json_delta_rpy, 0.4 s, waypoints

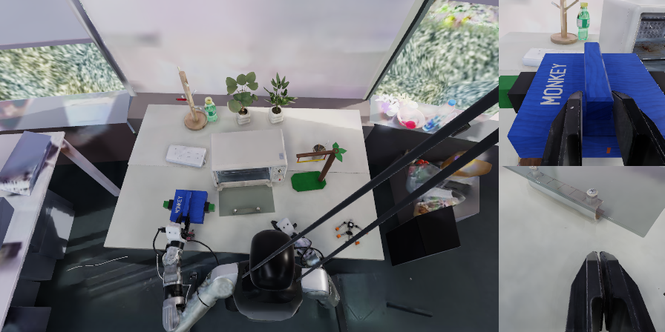R 236 -27 38, 64 64 -42, 70 -71 -1, 0. L 221 316 145, 99 -4 -14, -4 -100 4, 18. Camera -84 47 1137, 47 3 -88, 5 -100 -1

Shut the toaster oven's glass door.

{"right": {"position": {"x": -0.1, "y": 0.1, "z": 0.0}}, "left": {"position": {"x": -3.1, "y": 7.9, "z": 10.1}, "rotation": {"roll": 1.5, "pitch": -1.2, "yaw": 1.3}, "grip": 0.00}}
